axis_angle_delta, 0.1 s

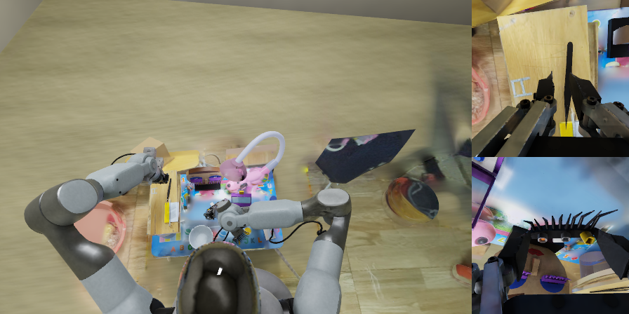R 428 61 85, 42 27 -87, -55 84 0, 68. L 539 278 153, 19 -1 -98, -9 -100 -1, 17. Camera 42 -32 1288, 47 -2 -88, -7 -100 -1

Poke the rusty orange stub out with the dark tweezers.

right position: 0.0 0.0 0.0; gripper: 5.0
left position: -0.8 -0.6 -0.5; rotation: -0.22 0.88 -0.42 0.3; gripper: 2.2
